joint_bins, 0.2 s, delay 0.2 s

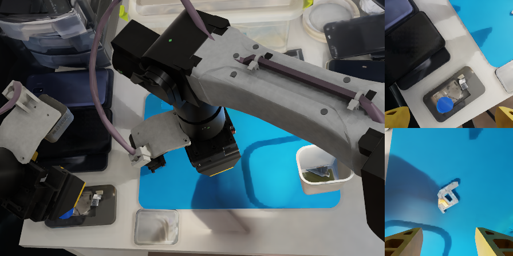R joints 56 137 123 -75 1 -57, 264 75 63, 1 0 -100, 92 40 1, 43. L joints -1 52 42 -58 12 26, 199 272 136, 37 -21 -90, -50 -87 0, 70. Camera -1 -2 702, 41 15 -90, 6 -99 -13

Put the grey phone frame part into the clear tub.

128 127 123 132 127 126 118 128 128 128 128 128 128 190
